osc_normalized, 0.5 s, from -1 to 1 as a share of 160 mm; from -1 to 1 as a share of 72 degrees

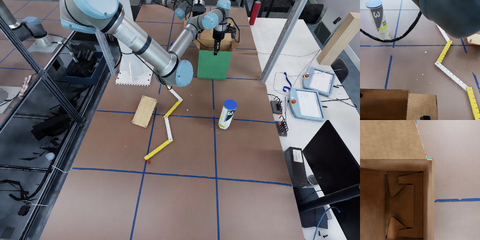R 585 -29 233, 0 0 -100, -1 -100 0, 4. L 450 45 295, -1 -62 -79, -100 2 0, 1. Camera 421 -1128 995, -4 57 -82, 100 7 0

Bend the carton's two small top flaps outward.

[0.000, 0.000, 0.000, 0.000, 0.000, 0.000, 1.00, 0.183, 0.122, 0.250, 0.000, 0.000, 0.000, 0.97]
